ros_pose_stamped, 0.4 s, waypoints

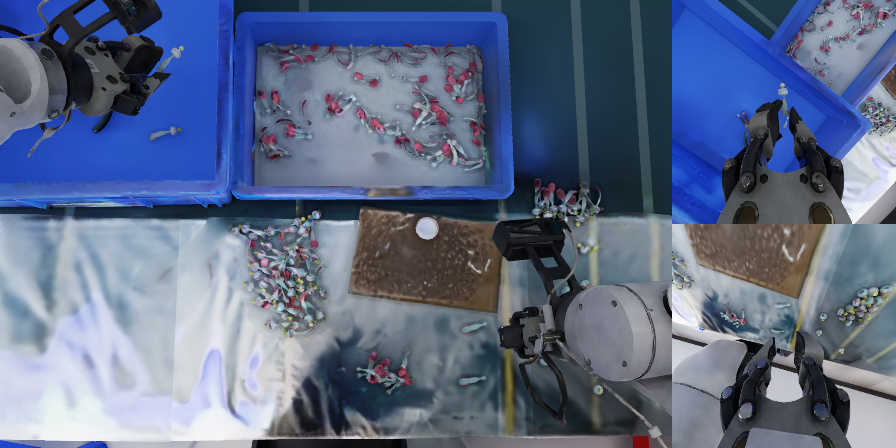R 236 -207 93, -2 22 -98, 13 -97 -22, 26. L 526 209 158, 38 -49 -79, -78 -63 1, 8. Camera 236 2 898, 16 0 -99, 1 -100 0
right_pose: {position: {x: 0.2361, y: -0.2070, z: 0.0933}, orientation: {x: -0.992, y: -0.066, z: 0.000, w: 0.111}}
right_gripper: {position: 0.0258}
left_pose: {position: {x: 0.5256, y: 0.2093, z: 0.1584}, orientation: {x: 0.853, y: -0.406, z: 0.293, w: 0.145}}
left_gripper: {position: 0.0084}

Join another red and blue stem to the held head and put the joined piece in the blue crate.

right_pose: {position: {x: 0.2119, y: -0.2474, z: 0.0640}, orientation: {x: -0.996, y: -0.085, z: 0.000, w: 0.008}}
right_gripper: {position: 0.0264}
left_pose: {position: {x: 0.5508, y: 0.2357, z: 0.0770}, orientation: {x: 0.868, y: -0.389, z: 0.280, w: 0.127}}
left_gripper: {position: 0.0000}
